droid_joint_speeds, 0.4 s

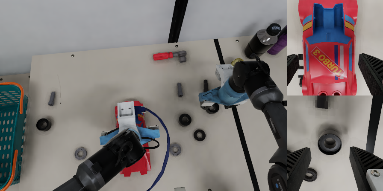R joints -5 104 -76 0 67 -1, 339 -314 53, -3 1 -100, -7 -100 0, 62. L joints -57 106 -81 16 60 -63, 276 -10 72, 29 0 -96, 0 -100 0, 95. Camera 169 -44 723, 33 -3 -94, -11 -99 -1

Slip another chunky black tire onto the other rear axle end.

[0.00, 0.00, 0.00, 0.00, 0.00, 0.00, 0.37, 0.00, 0.09, -0.04, -0.02, 0.06, 0.04, 0.00]
